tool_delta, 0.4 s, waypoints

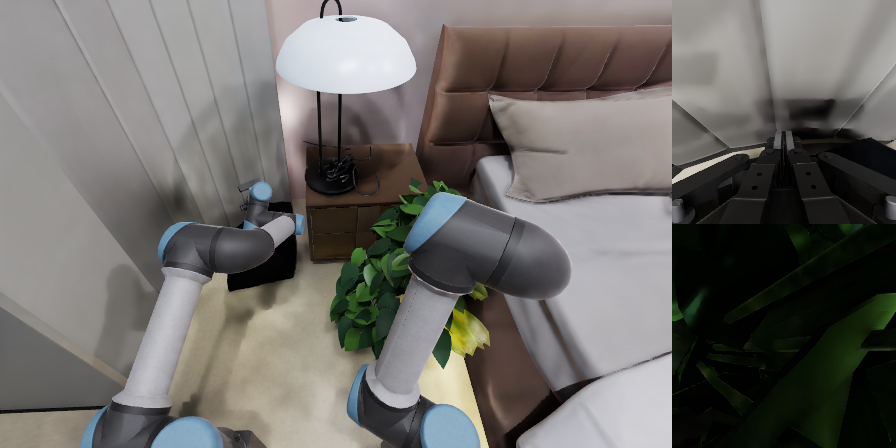R 354 940 660, -8 99 12, 93 12 -35, 1. L -372 1008 1039, -36 77 53, 83 0 56, 1. Camera 1187, 0 73 68, 100 0 0

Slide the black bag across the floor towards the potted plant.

R500500500500500500499 L484497529500500500499
